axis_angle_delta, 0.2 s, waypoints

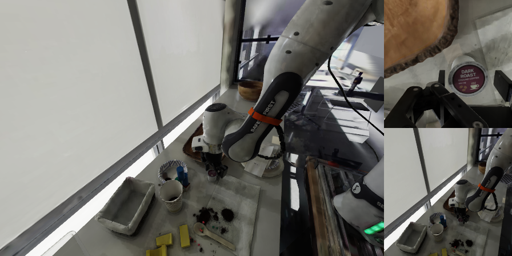R 509 84 45, 0 0 -100, -94 35 0, 66. Camera 362 467 579, 45 -70 -56, -86 -51 -6

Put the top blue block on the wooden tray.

position: 0.2 0.2 1.2; rotation: 0.00 0.88 -0.47 0.2; gripper: 7.5
